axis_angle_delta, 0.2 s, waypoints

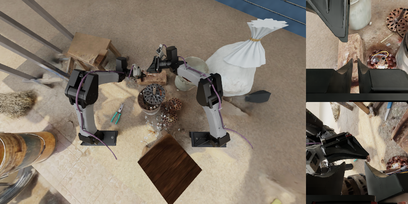R 486 45 300, 16 92 -36, 35 -40 -85, 43. L 474 84 250, 10 -95 -29, -95 0 -31, 10. Camera 97 12 884, 24 0 -97, 1 -100 0

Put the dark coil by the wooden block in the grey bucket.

right position: 0.0 0.0 0.0; rotation: -0.86 0.33 0.38 0.1; gripper: 4.4
left position: 0.4 -1.1 4.0; rotation: -0.44 -0.83 -0.33 5.4; gripper: 0.0
